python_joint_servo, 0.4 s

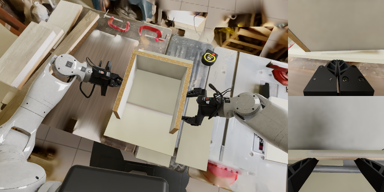R joints -7 -21 -34 -96 52 -12 39, 355 -159 32, 8 79 -61, 99 -11 -1, 89. L joints 71 -50 -64 -84 -7 -2 -70, 418 107 36, 10 -81 -57, -98 0 -18, 0. Camera 107 -28 801, 33 5 -94, 15 -99 0
right.servo_j([-0.124, -0.367, -0.594, -1.673, 0.903, -0.217, 0.677])
right.gripper.move(0.089)
left.servo_j([1.233, -0.867, -1.123, -1.474, -0.121, -0.027, -1.223])
left.gripper.move(0.000)

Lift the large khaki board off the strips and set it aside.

right.servo_j([-0.116, -0.426, -0.571, -1.720, 0.921, -0.172, 0.621])
left.servo_j([1.230, -0.836, -1.150, -1.447, -0.152, -0.074, -1.260])
